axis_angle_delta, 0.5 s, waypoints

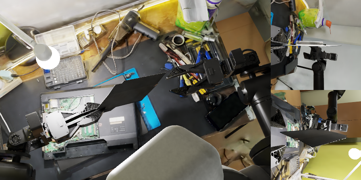R 312 -177 176, 16 98 -9, 99 -17 -3, 37. L 321 55 222, 3 -98 -19, -99 -6 14, 2. Camera 159 16 1155, 18 -8 -98, -40 -91 0

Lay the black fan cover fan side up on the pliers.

right position: 0.2 1.4 -0.2; rotation: 0.34 -0.28 0.90 4.6; gripper: 3.6
left position: 0.2 -1.1 0.0; rotation: -0.36 -0.72 -0.60 6.7; gripper: 0.0
